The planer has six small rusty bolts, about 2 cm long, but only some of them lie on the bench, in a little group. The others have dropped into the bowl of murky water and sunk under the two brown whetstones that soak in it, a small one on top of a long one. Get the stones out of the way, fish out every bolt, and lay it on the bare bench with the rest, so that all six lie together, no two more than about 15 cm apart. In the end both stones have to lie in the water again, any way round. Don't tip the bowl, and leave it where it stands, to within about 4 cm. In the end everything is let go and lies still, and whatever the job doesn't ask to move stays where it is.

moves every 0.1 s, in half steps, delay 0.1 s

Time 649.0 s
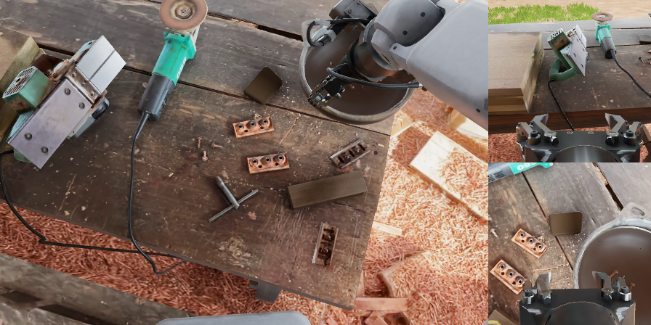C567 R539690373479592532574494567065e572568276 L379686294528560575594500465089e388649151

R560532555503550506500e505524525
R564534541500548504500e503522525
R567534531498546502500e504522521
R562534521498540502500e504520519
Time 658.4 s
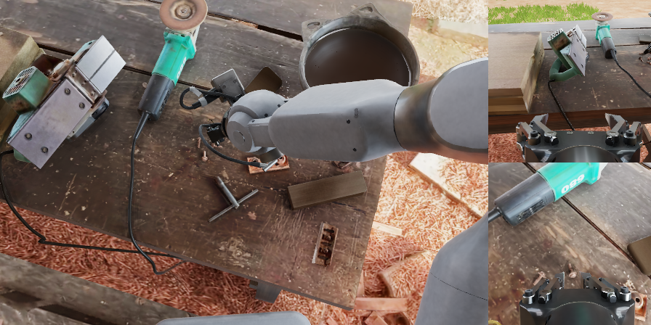C567 R487718365474586543584497555026e562592300 L379686294528560575594500465089e388649151

hold
hold
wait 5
R509470507504504502500e514482485
R529404515513512507500e535444454
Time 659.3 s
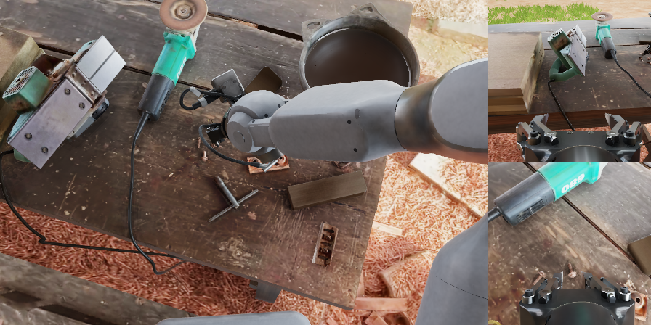C567 R487717366475586544584497554027e565589297 L379686294528560575594500465089e388649151

R542354517519518512500e552416425
R536376506515514510500e544430430
R517446496508506503500e520468466
R505494492
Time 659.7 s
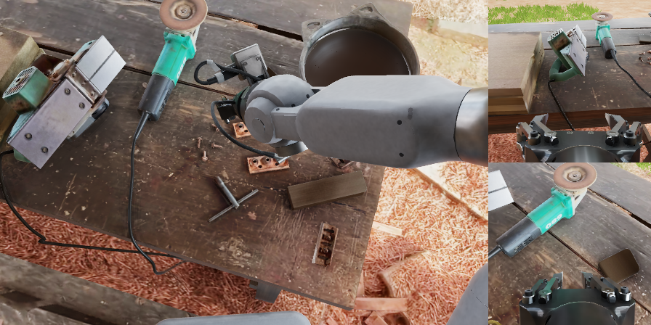C567 R493694368474579556589497545027e571579288 L379686294528560575594500465089e388649151

R503506494
hold
hold
hold
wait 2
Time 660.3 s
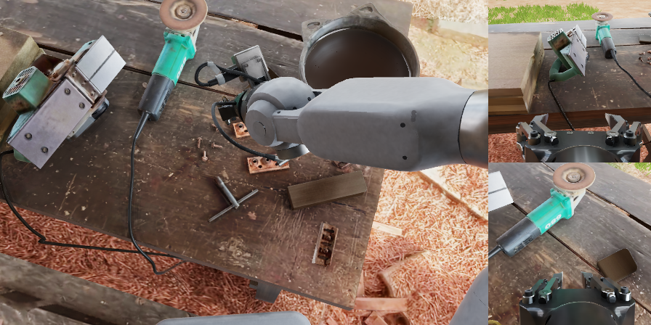C567 R494695368474579555589497545027e573579287 L379686294528560575594500465089e388649151

R557496530498512500500e523502490
R686492585496536498500e574512470
R796494611492556497500e612524450
R700496568496538500500e572518466
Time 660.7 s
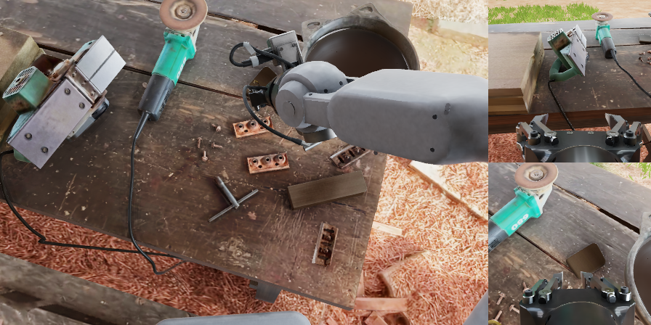C567 R526695379488582556597497526027e581581284 L379686294528560575594500465089e388649151

R623500532498524500500e541512478
R551500510498510500500e517504490
R533500510500506500500
R498496502
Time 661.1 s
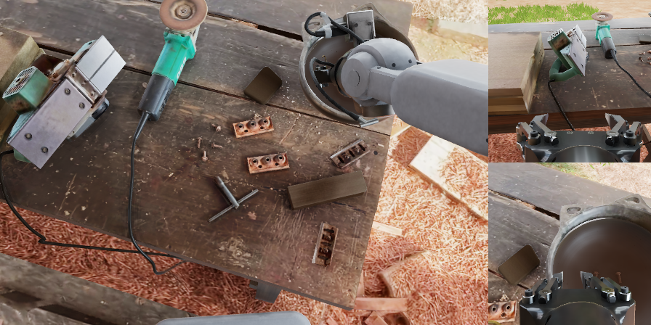C567 R542695383494583556599497515027e589583280 L379686294528560575594500465089e388649151

R498496502
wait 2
R517514508494504499500e497508510
R556550522482512498500e491526531
R583578531474520497500e485544547
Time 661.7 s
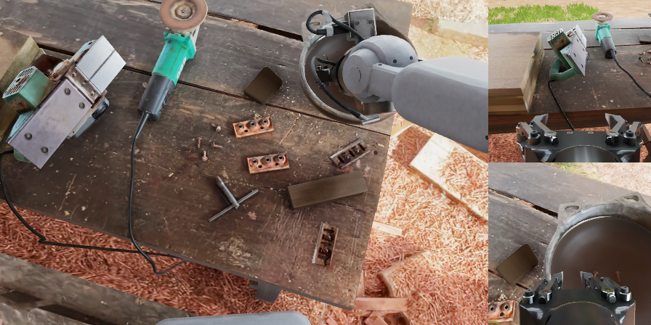C567 R546700384495586551599498513027e589585282 L379686294528560575594500465089e388649151

R578566527478518498500e487540541
R538530516490508499500e494520519
R509504509
hold
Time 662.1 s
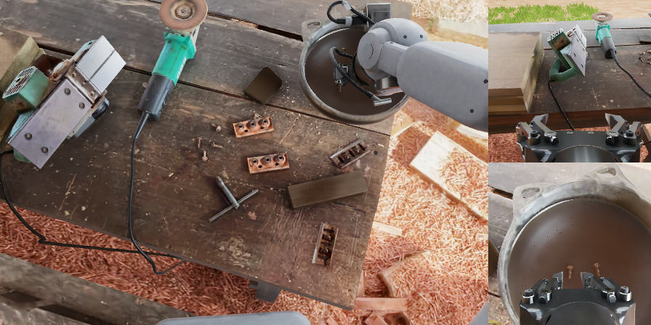C567 R556708387500590543600497506027e587590287 L379686294528560575594500465089e388649151

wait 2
R498506504
R499514506
R501516508
R501514508
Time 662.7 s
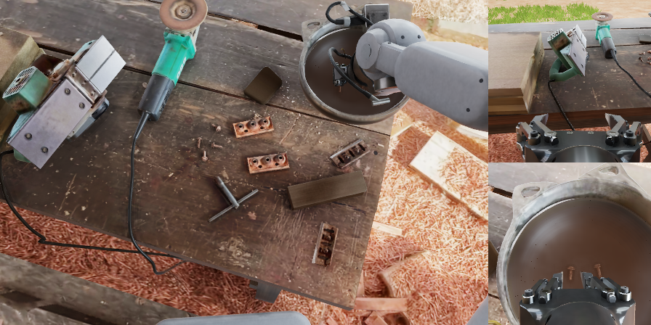C567 R556710388500591542600498506027e586591288 L379686294528560575594500465089e388649151

R499512508
R499510506
R501508506
R501508506
